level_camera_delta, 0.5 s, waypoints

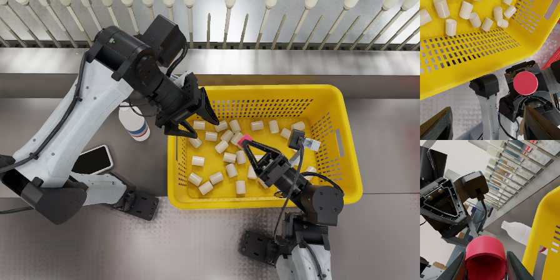R 103 548 173, -74 -11 67, 23 89 39, 31. L 2 525 205, 65 70 -29, 76 -59 28, 59. Camera 830, 3 95 32, 100 -3 0

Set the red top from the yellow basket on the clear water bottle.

R507462468518486511493 L541473481457496481499
